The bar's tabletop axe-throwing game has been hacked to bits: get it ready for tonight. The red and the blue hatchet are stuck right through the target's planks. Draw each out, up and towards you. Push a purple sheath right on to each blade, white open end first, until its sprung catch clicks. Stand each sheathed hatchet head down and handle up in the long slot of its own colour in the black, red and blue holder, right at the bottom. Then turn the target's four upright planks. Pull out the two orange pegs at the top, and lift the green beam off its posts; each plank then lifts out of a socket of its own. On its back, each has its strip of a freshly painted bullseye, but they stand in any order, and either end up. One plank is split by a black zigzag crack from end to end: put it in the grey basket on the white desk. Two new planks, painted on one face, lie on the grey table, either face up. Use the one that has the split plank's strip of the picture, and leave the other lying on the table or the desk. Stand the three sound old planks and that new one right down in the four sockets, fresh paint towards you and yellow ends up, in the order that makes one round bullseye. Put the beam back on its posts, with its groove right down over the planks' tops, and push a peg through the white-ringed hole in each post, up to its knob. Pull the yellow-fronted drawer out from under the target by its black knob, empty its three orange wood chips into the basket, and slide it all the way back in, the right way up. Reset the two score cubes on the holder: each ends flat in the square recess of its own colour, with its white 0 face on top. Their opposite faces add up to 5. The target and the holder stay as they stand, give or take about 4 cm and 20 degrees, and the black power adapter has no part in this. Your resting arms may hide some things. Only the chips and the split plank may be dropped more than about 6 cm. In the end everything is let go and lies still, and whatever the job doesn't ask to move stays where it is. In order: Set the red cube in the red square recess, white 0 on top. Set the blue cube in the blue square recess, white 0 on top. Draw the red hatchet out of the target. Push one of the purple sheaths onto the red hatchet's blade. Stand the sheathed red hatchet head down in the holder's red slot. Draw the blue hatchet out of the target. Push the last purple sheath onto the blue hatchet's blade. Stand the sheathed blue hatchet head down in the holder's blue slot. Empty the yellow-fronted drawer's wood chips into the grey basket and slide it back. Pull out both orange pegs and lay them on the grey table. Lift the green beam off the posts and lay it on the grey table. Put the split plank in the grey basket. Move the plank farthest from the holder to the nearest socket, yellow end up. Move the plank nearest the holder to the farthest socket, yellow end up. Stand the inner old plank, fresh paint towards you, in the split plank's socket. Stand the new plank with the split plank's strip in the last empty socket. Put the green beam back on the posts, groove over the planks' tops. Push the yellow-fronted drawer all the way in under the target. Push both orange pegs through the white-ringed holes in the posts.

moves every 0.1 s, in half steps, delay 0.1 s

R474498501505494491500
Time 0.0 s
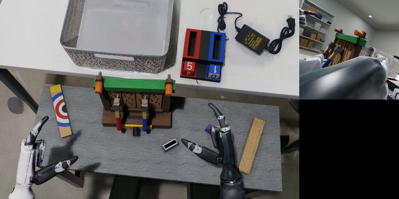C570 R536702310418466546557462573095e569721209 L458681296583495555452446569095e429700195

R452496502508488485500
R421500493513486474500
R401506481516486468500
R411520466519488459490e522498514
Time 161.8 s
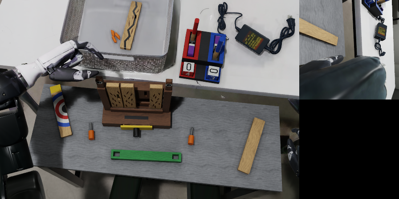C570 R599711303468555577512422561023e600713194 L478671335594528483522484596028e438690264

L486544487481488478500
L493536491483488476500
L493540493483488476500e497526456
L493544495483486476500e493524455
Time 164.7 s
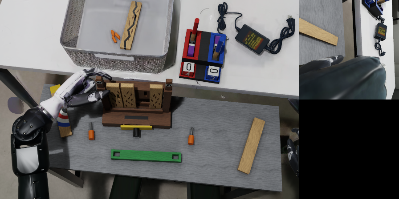C570 R599711303468555577512422561023e600713194 L482691333600500495505498600028e443701249

L500502500
hold
hold
L500502500500500502473
L500502500500500502473
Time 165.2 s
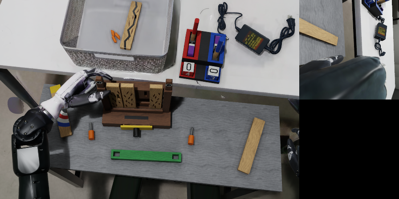C570 R599711303468555577512422561023e600713194 L482691332600500495505498600010e444701249

hold
hold
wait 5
L498482504
L498462504
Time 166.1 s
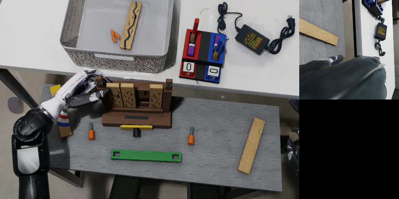C570 R599711303468555577512422561023e600713194 L482691332600500495505499600011e443701249

L500450502
L498436500
L500434498506500499496
L502440498
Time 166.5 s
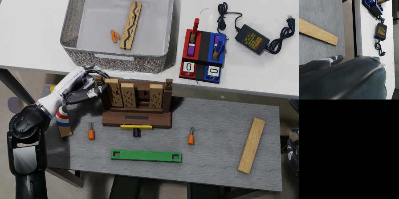C570 R599711303468555577512422561023e600713194 L482683333600501496504501600011e442700250

L504454498
L504464498e483490508
L499478476e478500484
L496488452
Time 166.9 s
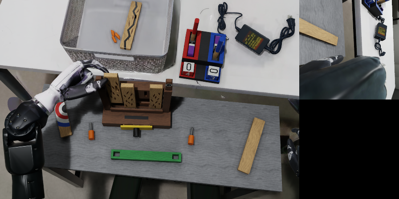C570 R599711303468555577512422561023e600713194 L482676332600501497503498600011e440700249

L503494437502504502496
L508502433502504502496
L524492431521504504496
L540486429537504508496e501518443
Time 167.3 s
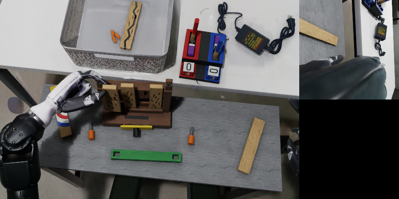C570 R599711303468555577512422561023e600713194 L483675321600503497504492600011e439703241

L553482421543506509496e507520441
L558486413543508509496
L559484402547508509496
L562482394549508506496
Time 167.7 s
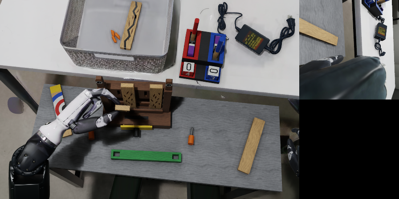C570 R599711303468555577512422561023e600713194 L493671306599512497507460591011e442706230

L562480390554506510496
L561478388558506511496
L548476398549510506496
L538476411538512502496
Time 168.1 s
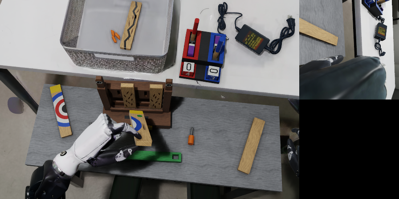C570 R599711303468555577512422561023e600713194 L504666286598519499514429569011e448709219

L521484439522510499496e493498475
L511488458512508497496e482496484
L505498477504506500496
L503500488
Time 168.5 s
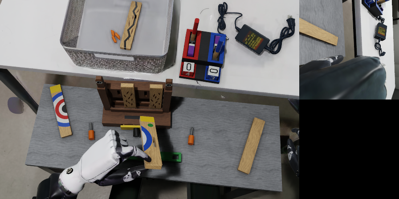C570 R599711303468555577512422561023e600713194 L507663278598517497515422560011e449709215

L501500494
L501500494
L501500494
L501500494
L502500496
L502502496
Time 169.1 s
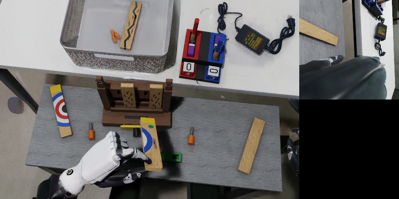C570 R599711303468555577512422561023e601713194 L507663277598518497516422560011e448709215

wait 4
R479482507507490495500 L504490504495506493496
R457466511513480488500 L507480509486512486496
R428456502520464482500 L508484533467514480496
R411448492524454479500 L510490551453514477496
R400456469524446479500 L514510569442512483496
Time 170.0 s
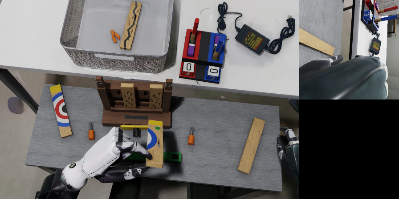C570 R585705303456551574492415553023e604711194 L508661282599503486512434574011e449709219

R400462453524442479500 L519524574438510489496
R408472438520440482500e584448508 L523544574435508498496
R415476429518438482500e593440517 L528556569434508502496
R433476423520436480505 L528562553441508509496
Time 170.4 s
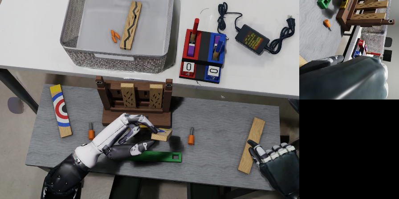C570 R564699291432546557465411530023e615705196 L512670296598492482516475596011e448709226

R441472424520438484505 L527562539449508512496e479490541
R449468429522438485505e584426561 L523550525461508513496e406466557
R459460438526440485505e591406586 L516546518470506516496
R476442469538448479505 L513556507473510523496
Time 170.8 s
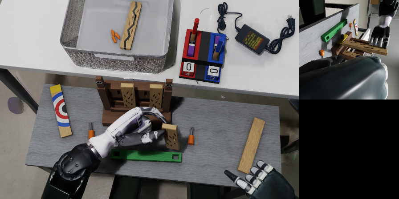C570 R550694273415544528453411499025e628694205 L517680302597490479521506597011e440704236

R481426496550454480505 L513556505472512521496
R469422512553464486500e525440614 L514546500472514519496
R460424523553474490500e508456606 L514538500472514519496e447430583
R462444523539484493500 L517526492472518517496e460424587
